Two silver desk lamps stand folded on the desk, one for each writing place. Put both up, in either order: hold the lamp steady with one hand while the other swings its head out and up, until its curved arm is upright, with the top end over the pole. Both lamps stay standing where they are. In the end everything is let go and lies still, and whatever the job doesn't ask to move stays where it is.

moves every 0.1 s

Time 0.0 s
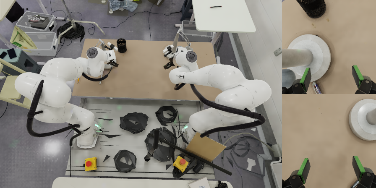C565 R559758439481585550580484558082e607649315 L446763443517587546585510449082e401650323

R487501504499498501500 L501492489
R474501507498496501500 L501484478501501499500
R456500512497492503500 L497474468502502498500
R449498514496490503500 L491472467502502497500
R444495513497488504500 L486475473501503497500
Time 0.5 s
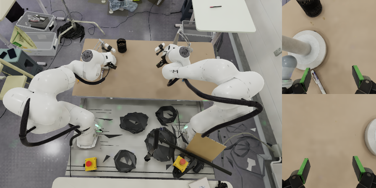C565 R540757443473586543572489568082e603650325 L444752432521585548584509447082e393653304

R445493512497488505500 L484478479501503497500
R447491510498488506500 L480482486502503496500
R446490509499487506500 L478483488503503496500
R445488510501487507500 L475486492503503496500
R445489509501487508500 L475487494503503496500
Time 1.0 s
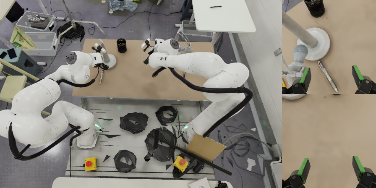C565 R511752447455583534556496583082e594652336 L433743425528581551582507444082e381661286

R446488509501488509500 L474490499503503496500
R445487509502488510500 L473492500503502496500
R445487510503487511500 L473495502503502496500
R445488510503487512500 L472497503504502496500
R446488511504488513500 L473499505504502496500
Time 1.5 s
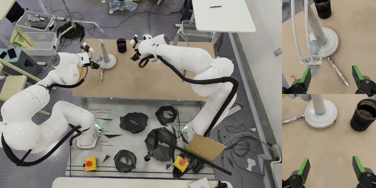C565 R483746451434571524535501594082e584658347 L418740426536576554581504441082e373668280

R445488510504489514500 L474501507504502496500
R444489510504489515500 L476505509504502496500
R445490512504489515500 L477506510505502496500
R445491515504490516500 L480511511505502496500
R445492515504491516500 L482514512504501496500
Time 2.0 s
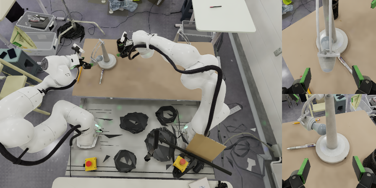C565 R454741455414549513516501599082e575669360 L406744431542569559579503439082e365671282

R451495514503493513500 L488517511503501496500
R459497513502494511500 L492516510503501497500
R478497507502497506500 L496509506
R493497504 L498503503
R502497500
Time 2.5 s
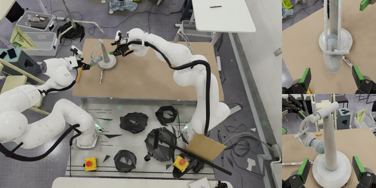C565 R441741459408538508509500600082e570679369 L403749434545565561579502439082e359671288

R500497498
hold
hold
hold
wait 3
R493502501500500500488 L506506506502500498500
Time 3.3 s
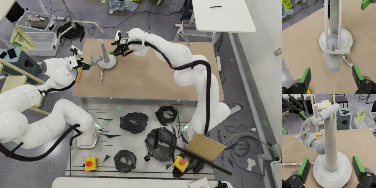C565 R441740459408537508509500600081e569679369 L403749434545565561579502439082e358672289

R485504502500500501488 L512512512503500497500
R479506503500500501491 L517517516506501496500
R479507504 L516516517506501495500
R481504504500501501500 L514515515506500494500
R481504504 L515514515506501495500
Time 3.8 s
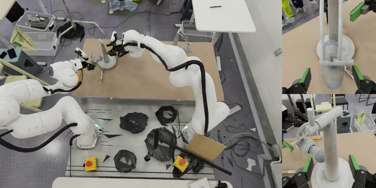C565 R432743460407536509510500600070e565685371 L410757441550556566579502438082e345675305

R486504503500501500490 L511511512505500497500
R491503502500500500490 L506507508503500498500
R495500502500500500477 L503503504502500498492
R496501502500500500485 L503502502501501499492
R496502501500500500460 L503501502501500499465
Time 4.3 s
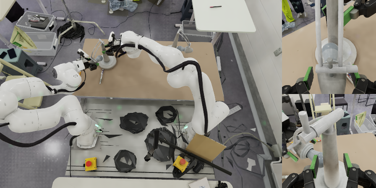C565 R428744460407535509510500599050e562689372 L413760444552552568578502438074e338681314

R497502501500500500465 L502501502500500499471
R498501501500500500473 L501502501500500499474
R499500501500500500482 L501501501500500500483
R499500500500500500483 L497496496498500502484
R499500500500500500483 L492491491496500505484
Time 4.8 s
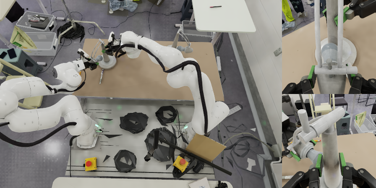C565 R428744460407535510510500599033e562689372 L412759444551554567578502438061e341679313

R499500500500500500483 L486484486493500508490
L484480483492500510490
L484476484492500510490
L485475485491500510490
L487473487491501510490
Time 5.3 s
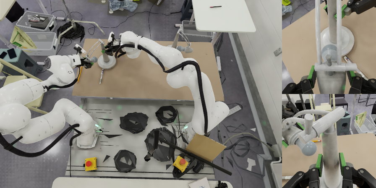C565 R427744460407535509510500599033e562689372 L405749436541572557577506437061e363665294

L488471488491500510490
L490470490491500510490
L491469490492500510490
L492467492492500510490
L494466493492500509490
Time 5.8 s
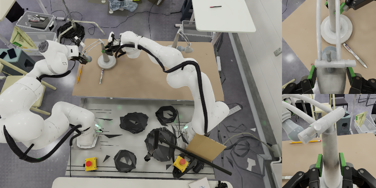C565 R427744460407535509510500599033e562689372 L400737431528585545575509435061e377663286

L496466496491501509490
L497467497491501510490
L499467499491500510490
L500466499491500510490
L501472501493500507490
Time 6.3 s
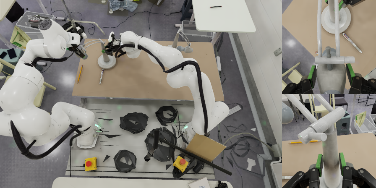C565 R428744461407535510510500599033e562689372 L398721430512595529573511432061e383658291

L501478502495500505490
L501488501498500502517
L500493500500500501517
L501496500506500495516
L500499500510501490509
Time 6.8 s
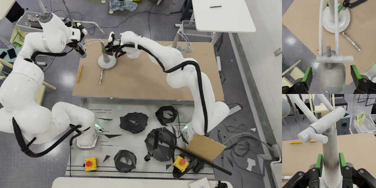C565 R428744461407535510510500599033e562689372 L399715431509596526572512432077e385657293

L499502499514502486500
L499503498514502487500
L501503500514502487500
L501504501514502487500
L501504502512502488467
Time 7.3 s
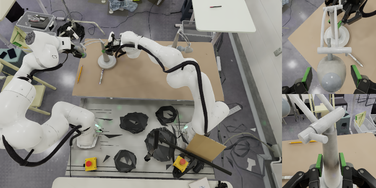C565 R428744461407535510510500599033e562689372 L399716431532582548572512432078e375667280

L503505502511502490467
L502502502506501495470
L501501501502500498480
L501492501497500502483
L503484502496500504483
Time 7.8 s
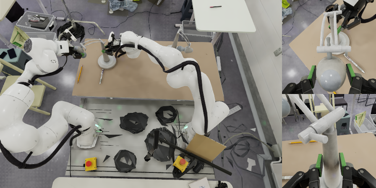C565 R428744461407535510511500599033e562689372 L399716431538575553572512431062e372670278

R499500499 L505473504493501507483
L508467506493501508490
L510466509492501508490
R499500499 L512467511492501508490
L513469513492501507490
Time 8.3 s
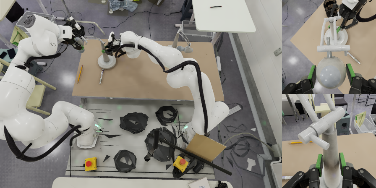C565 R428744461407535510510500599033e562689372 L403702434527587540569512428062e378661289

R498500498 L515469514493500507490
R498500498 L517472516493500507490
R498500498 L517474517493500508490
R498501498 L519475519492501508490
R497501497 L520477520492501508490
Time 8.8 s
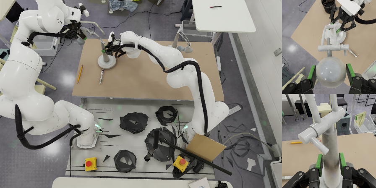C565 R428744461407535510511500599033e562689372 L410689441514596526566511425062e387653308

R497501497 L521480521492501507490
R497501497 L522482521492500507490
R497501497 L523485522492500507490
R497501496 L524487523492500508490
R496501496 L520491519494500506490
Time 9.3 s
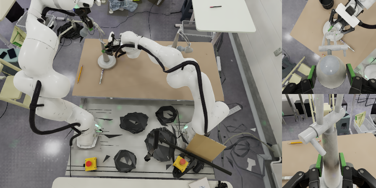C565 R428744461407535510511500599033e562689372 L419682450502599512563508423062e398650330

R496501496 L515494514496500504490
R497500497 L507498506
R497500497 L504499503
R497500497 L502500501
R497500497 L502500501
R497500497 L502500501
R497500497 L502500501
R497500497 L502500501
R497500497 L502500501
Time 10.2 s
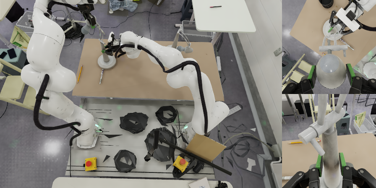C565 R427744460407535510511500599033e562689372 L423681454498600508563507423061e402651338

R498500497499499500540 L502500501501499499521
R498500497499499500540 L502499501501499499521
R506499499499500500540 L506496504501499499521
R516498505500501499540 L506492508500499501512
R537495506500500499533 L518488515501500500500
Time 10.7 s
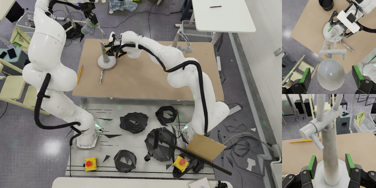C565 R431744461407536510511500599061e564687371 L426679456499600509563508423082e404652341

R551492504500499500525 L528487519
R561491501500500500517 L533491518502499498500
R559491498499500500509 L532495516502499497500
R555493494 L534501514503500496500
R555493494 L535503513503500496500
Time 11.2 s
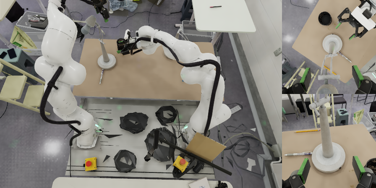C565 R459739461407536509510501599082e580671367 L444677464504599512563507422082e411655351

R557493494500500499500 L537507512503500496500
R557492493 L536508512503499496500
R556492492 L537510512504499495500
R557493492 L539512511504500495500
R557493492499501499500 L539514509504500495500
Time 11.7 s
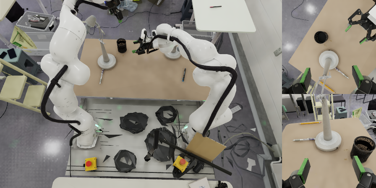C565 R485735459408537510511500599082e591661357 L463682470511598517563506422082e415656353

R556493492 L539515509504499495500
R555493491 L540515509504499495500
R556494491499501500500 L539516509504499494500
R557495491 L540517509504499494500
R556494490500501499500 L540519508505500494500
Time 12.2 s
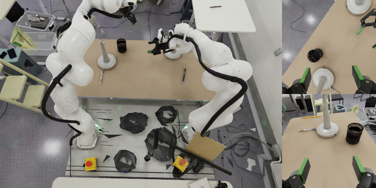C565 R516732455408538512513501599082e600654344 L487692474522595524563505423082e419658354

R556494491500502499500 L542520507505500494500
R556495492 L542520507505499493500
R556496491499502500500 L542520507505499493500
R556496492 L542520507506499493500
R556496493499502500500 L543521506506499492500
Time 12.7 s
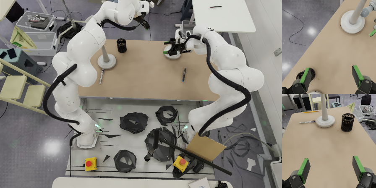C565 R545729452409539515517501599082e606651335 L510703478533589533564505423082e424660356

R555497493499502500500 L543522506506499492500
R556499494500503499500 L544523506506499492500
R556500494500503499500 L546523506507499491500
R555501496499503500500 L546523505507499490500
R555503498499503501500 L545524505507499490500
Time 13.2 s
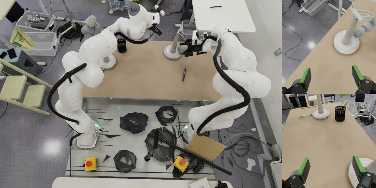C565 R574729451410540520522502597082e610650333 L534716480546578543565503424082e432665359

R556505502500504500500 L546524504508499490500
R555507505500504500500 L548524504508498489500
R551512509499504500500 L547524502509498488500
R550516514499504501500 L546522502510498488500
R542524523500505501500 L541518501510498488500
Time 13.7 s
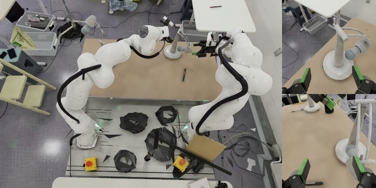C565 R601736456412540528531502595082e616653341 L559730481559559555568501426082e444675365

R534527529500505501500 L537515500510498488500
R519528532500505500500 L523506500508499490500
R510526531500504500500 L514502499506499493500
R503512517 L504496500503499497500
R502503505 L501496500
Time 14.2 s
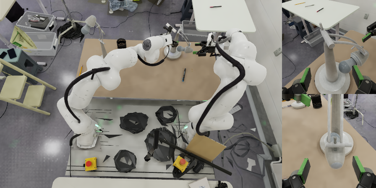C565 R607748469414539533536502593082e619659356 L568733480564546561569500428082e451683367

R503496498 L500498501
R503497497 L499498502
R502500497 L500498501
R502500498
hold
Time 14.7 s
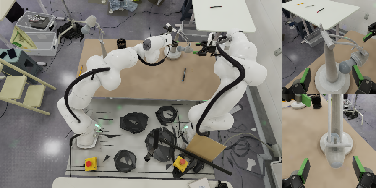C565 R608747469414539533537502593082e619659355 L568733480564545562569500428082e452684367

hold
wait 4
R491509506 L507505507500501499488
R481519512500499501500 L514511514501502499488
R475526517500498501500 L518514520501502498491
R478524517 L518512519502502498500
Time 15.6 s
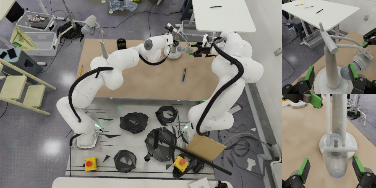C565 R600755472413538531535503594082e619661360 L573738486566543561568500427070e454692372

R486515513501499501500 L515507512501502499490
R488511510 L511505510500501499490
R493508507501500500492 L506502507500501499478
R496505506501500500492 L503501504501501500485
R498501503501500500465 L501501502500500500460
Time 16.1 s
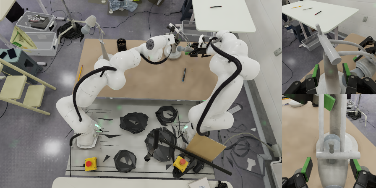C565 R596759475412538530533503594073e618664364 L577740489567542561567500426047e456701376

R499502503500500500471 L501500501500500500466
R499502502500501500474 L501500500500500500470
R499501502500500500483 L500501501500500500476
R504497498499500497484 L500500500500500500485
R510493496497500495484 L500500500500500500486
